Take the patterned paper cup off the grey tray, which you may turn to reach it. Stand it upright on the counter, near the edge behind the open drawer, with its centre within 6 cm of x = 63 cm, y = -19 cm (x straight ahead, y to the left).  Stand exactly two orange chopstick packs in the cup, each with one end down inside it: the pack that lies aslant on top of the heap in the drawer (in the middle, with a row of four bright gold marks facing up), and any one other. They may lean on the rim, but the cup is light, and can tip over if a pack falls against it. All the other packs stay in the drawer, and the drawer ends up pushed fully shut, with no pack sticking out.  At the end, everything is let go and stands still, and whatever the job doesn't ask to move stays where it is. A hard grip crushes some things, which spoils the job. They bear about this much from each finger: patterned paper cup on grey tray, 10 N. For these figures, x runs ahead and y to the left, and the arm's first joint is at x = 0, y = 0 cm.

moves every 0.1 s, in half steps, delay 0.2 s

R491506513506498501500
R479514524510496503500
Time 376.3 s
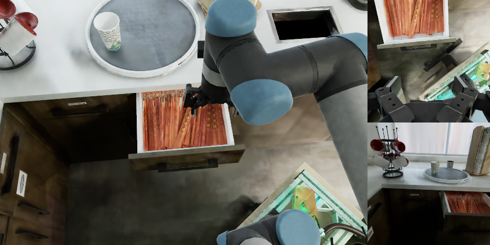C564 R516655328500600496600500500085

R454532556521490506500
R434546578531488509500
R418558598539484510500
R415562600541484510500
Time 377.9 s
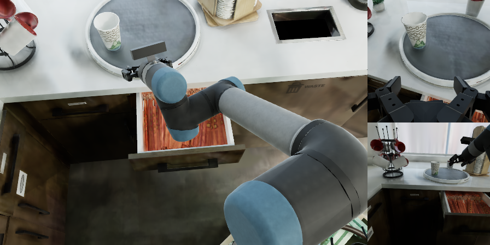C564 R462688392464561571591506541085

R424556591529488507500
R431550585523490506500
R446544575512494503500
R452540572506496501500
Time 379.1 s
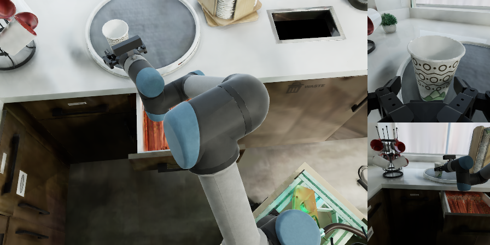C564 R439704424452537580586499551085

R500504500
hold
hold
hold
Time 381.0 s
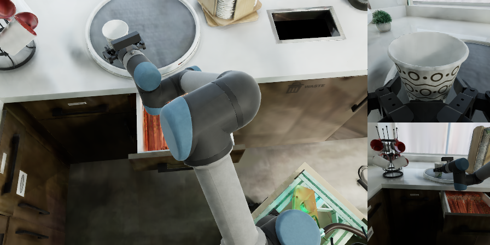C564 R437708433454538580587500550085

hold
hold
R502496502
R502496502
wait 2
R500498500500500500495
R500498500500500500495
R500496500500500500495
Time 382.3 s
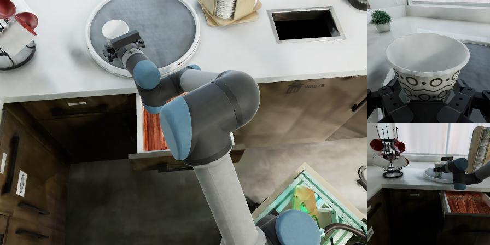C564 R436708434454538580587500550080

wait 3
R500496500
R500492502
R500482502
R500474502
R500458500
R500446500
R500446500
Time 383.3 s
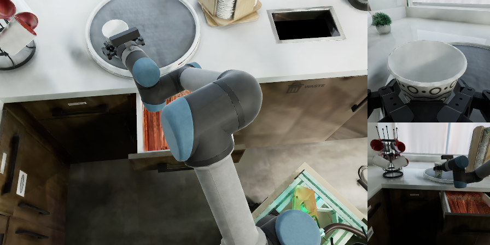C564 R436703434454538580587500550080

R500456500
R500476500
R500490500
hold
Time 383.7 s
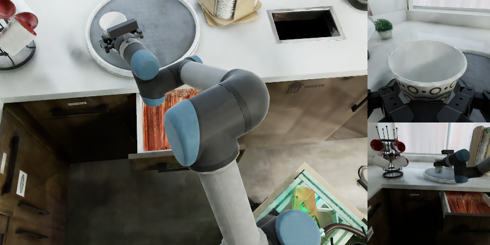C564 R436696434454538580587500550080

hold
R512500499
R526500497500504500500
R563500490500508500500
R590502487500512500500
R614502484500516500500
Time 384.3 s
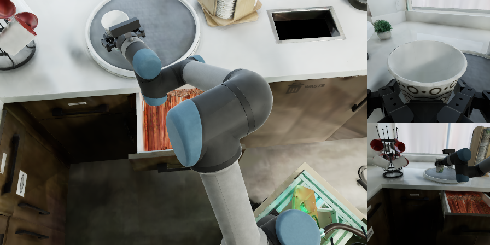C564 R439695433455538581587500549080

R618502484500516500500
R622500482500518500500
R624502483500516500500
R623502480500518500500
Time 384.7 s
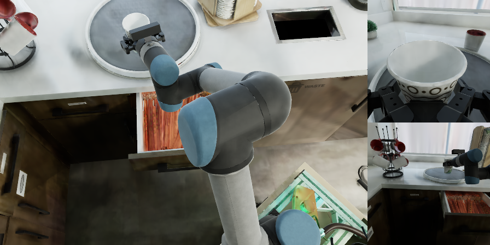C564 R462695431464538585592500539080

R625502481500516498500
R622502482500516498500
R624502483500516500500
R620502482500518500500
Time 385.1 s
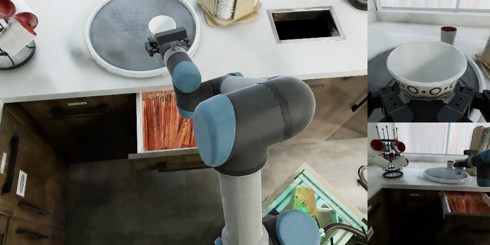C564 R484695427473537589596499529080

R621502480500518500500
R604512483498514500500
R590522485498512500500
R559540490500508500500
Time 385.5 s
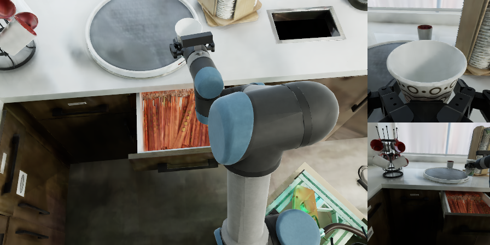C564 R503695425482537591598500520080

R539552492
R515566495
R506572497
R500562498
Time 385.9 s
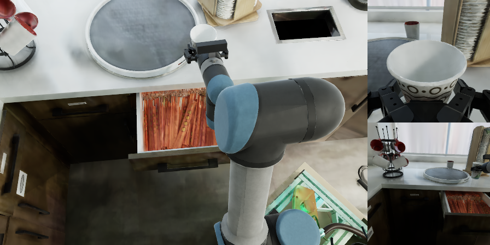C564 R514701423486537592599500515080

R500550496
R500534496498500500505
R500532496498500500505
R500526498498500500505
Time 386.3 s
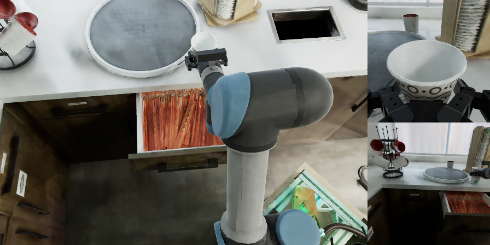C564 R514710423486537592599500515080

R500526498
R500518498
R500512498
R500508498
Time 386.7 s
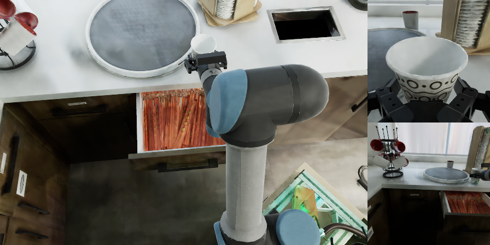C564 R514713423486537592599500515085

R500508498
R500506498
hold
hold
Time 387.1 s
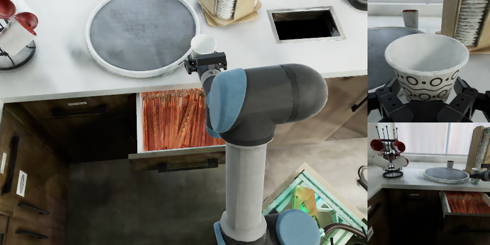C564 R514714423486537592599500515085

R501502494
R501500488
R505500472
R506496462
R508496443
R509494431
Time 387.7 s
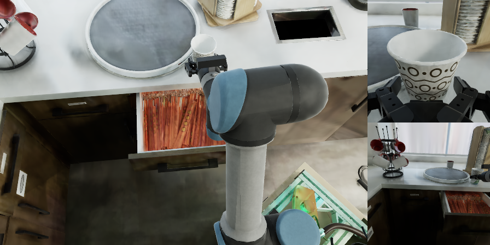C564 R514715420486538591599500515085

R506498420496502500460
R500500420490504499460
R483510432476512498460
R468516444464516498460
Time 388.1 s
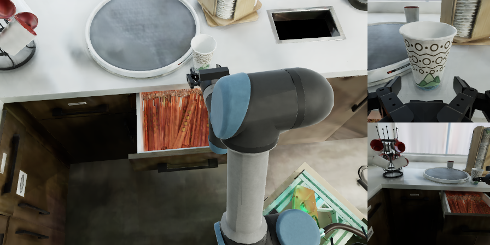C564 R516715407487540591599500515077

R456520455456520497473
R454520457454520497485
R452520459454522497500
R452520459456522497500
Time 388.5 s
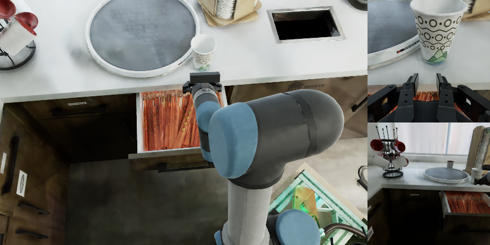C564 R510720397496560580600501504029

R454520461456522497500
R458522463454520497500
R467526466454520499500
R473530469454520499500
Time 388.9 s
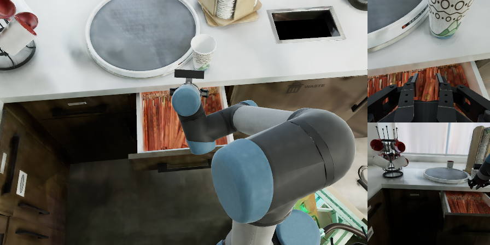C564 R501726388509583555599497489028

R485534474456522497500
R490538479454522497500
R496542479454522497500
R498544482454520499500
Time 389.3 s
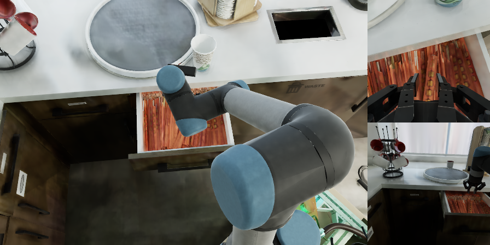C564 R498733383516595526597490478028

R499536486464516498500
R501528490472512499500
R500512496486508499500
R500504500494504499500
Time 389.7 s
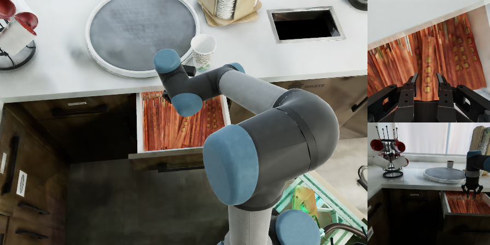C564 R498739380518598502594483471028

R500498504
hold
R498498502
hold
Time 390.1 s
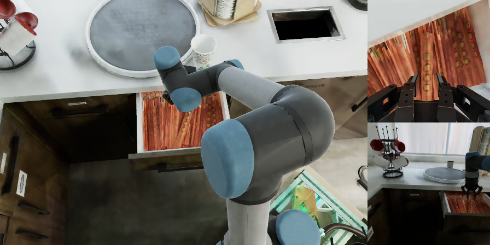C564 R498741380518598497593482469028

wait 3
R502506502
R504512504
R507532511
R513546513
R515558514500498502500
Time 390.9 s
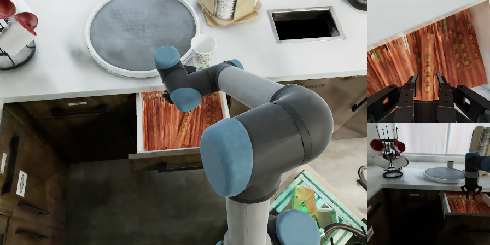C564 R498742381518598497593482469028

R517558514
R513550509
R512540505
R508528499
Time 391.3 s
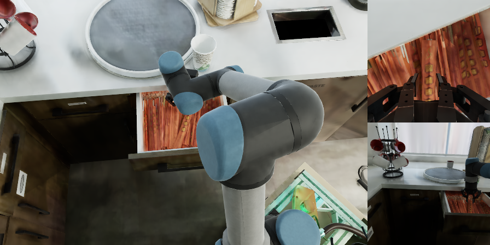C564 R500751384517598498594483470028

R508524497
R506518497
R504514496
R502508498
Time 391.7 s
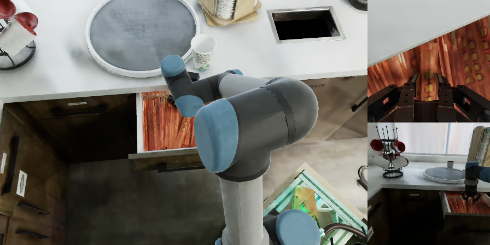C564 R501756384517598498594483470028

R502506498
R502504498
R502504498
R502502498
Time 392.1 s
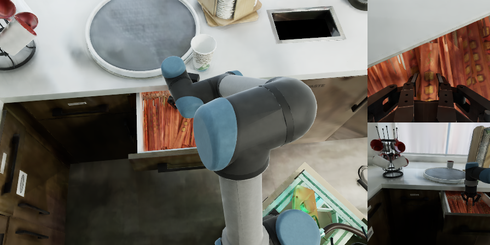C564 R501757384517598498594483470028

R502502498
hold
hold
R502502498
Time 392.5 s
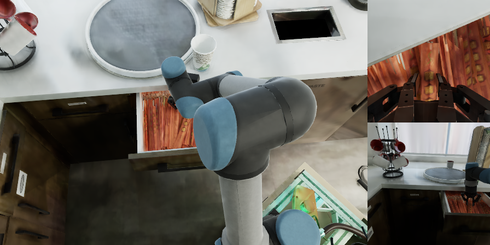C564 R502757384517598498594483470028

R502504498
hold
hold
R500500500500500500472
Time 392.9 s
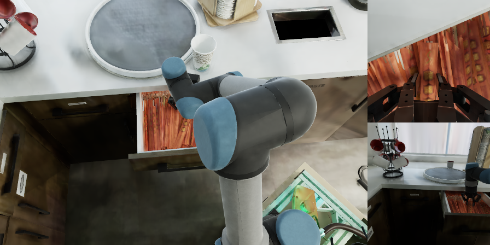C564 R502758384517598498594483470028

R500500500500500500472
R500500500500500500472
R500500500500500500480
R500500500500500500480
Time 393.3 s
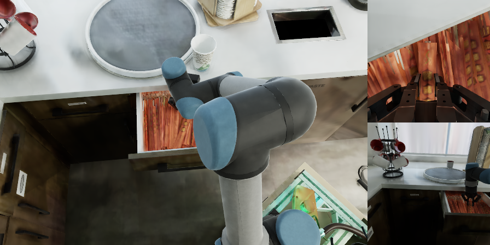C564 R502758384517598498594483470020

R500500500500500500480
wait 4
R500494500502500500490
R500488502504502500490
R500472504510502503490
R498458504516502504490
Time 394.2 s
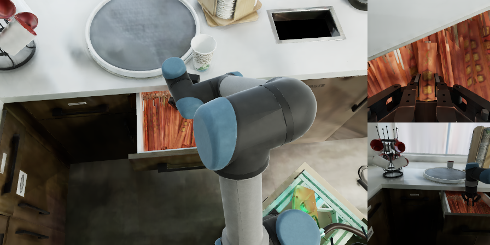C564 R502757384517598498594483470020

R498442500527504507490
R498434496535506510490
R495426491543504508490
R491422487546500503490
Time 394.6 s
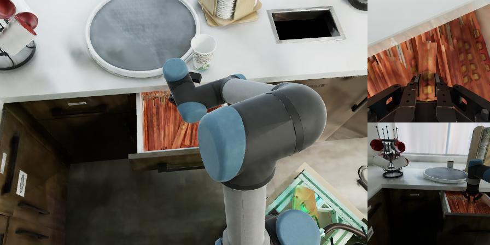C564 R502750384515599509594489467020

R484420480547496495490
R480420478545494489490
R480434480537494488490
R485450486527494491490
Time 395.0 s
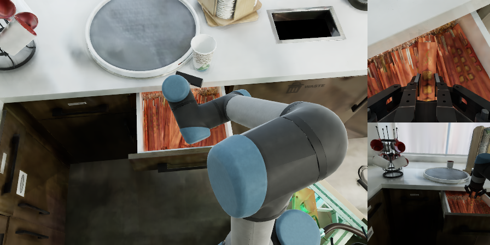C564 R501737381514592536594499465020

R491474493515496495490
R494486497506498499490
R498496500
hold
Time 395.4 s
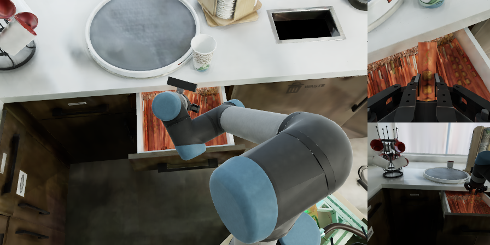C564 R498729379518584551595499468020

R498496500
R498496500
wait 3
R499484506504500500490
R503470510508498499490
R506430525519496496490
R510402537527492493490
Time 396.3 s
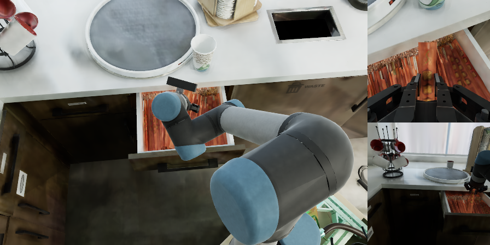C564 R498728379517584552595500468020

R511376547535492494490
R513372550537490492490
R515366554535492494490
R516368556533492491490
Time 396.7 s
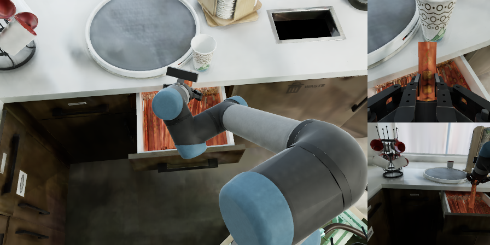C564 R500711386518573566596501473020

R520368558533492493490
R520370558533492493490
R524370561531492493490
R524370561529492493490
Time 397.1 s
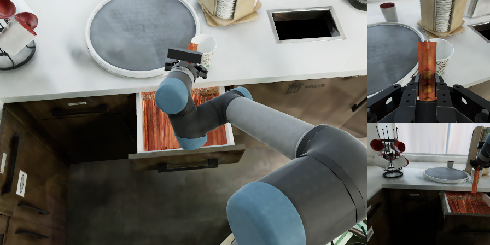C564 R503687395517557581598502478020

R526372563529492493490
R524374563529494495490
R525396567527494495490
R527418571523494494490
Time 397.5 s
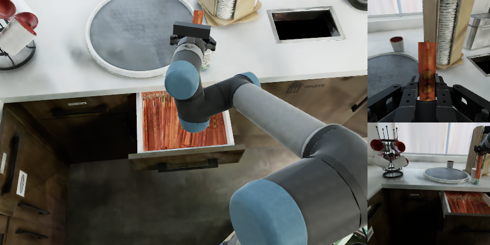C564 R507664406514540591599501484020

R532458582519494496490
R535482590516496498490
R528502575510498497490
R522504559508498497490
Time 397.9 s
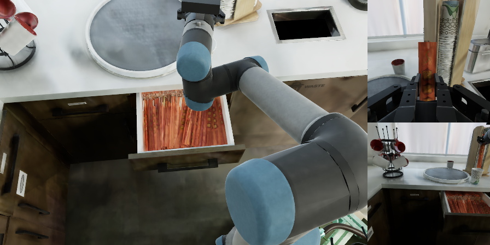C564 R512650420512526596599501488020

R509504529
R507502515
hold
hold
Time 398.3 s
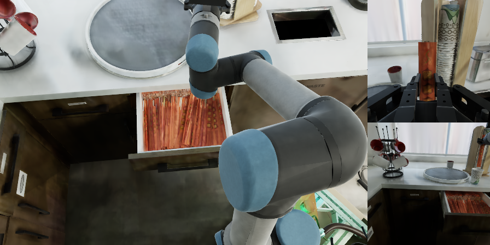C564 R516651429511521597599500489020

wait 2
R500510502
R500520502
R500544504498502500490
R500560504
R500578504496500500490
R500584504
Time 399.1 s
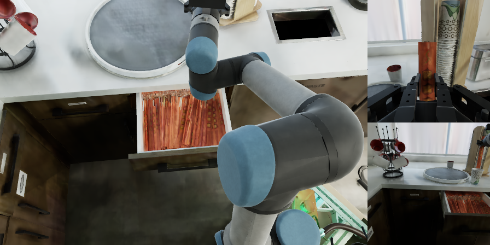C564 R516655429512521597599500488020

R502588504496500502490
R501586506
R502578504496500500490
R500572504496500500490
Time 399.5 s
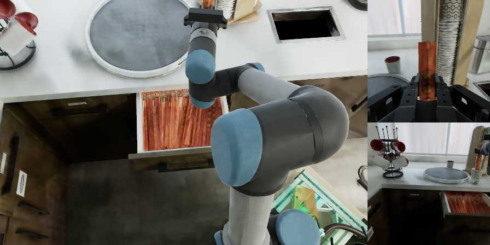C564 R516669430511523597599500488020

R502558502
R502550502
R502534500496500500490
R500526500
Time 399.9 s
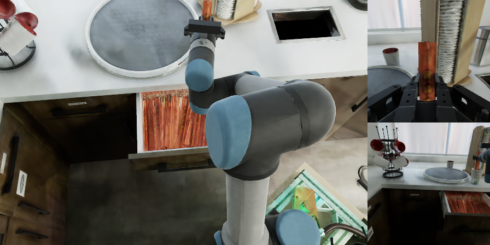C564 R516680431511524596599500488020

R500514500
R500510498
R500506498500500500514
R500506498500500500514
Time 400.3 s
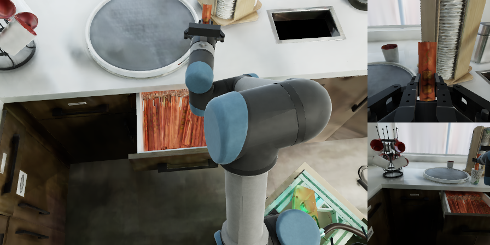C564 R516684431511526596599500488020

R500504500500500500514
R500504498500500500508
hold
hold
